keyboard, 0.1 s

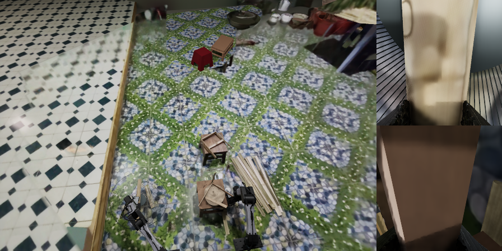R 327 1794 387, -74 63 -22, 65 76 2, 35. L -498 1864 371, 0 99 12, 100 -1 9, 43. Camera 1897, 0 81 59, 100 0 0

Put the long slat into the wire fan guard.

R> d1 w1 x35 L> x43
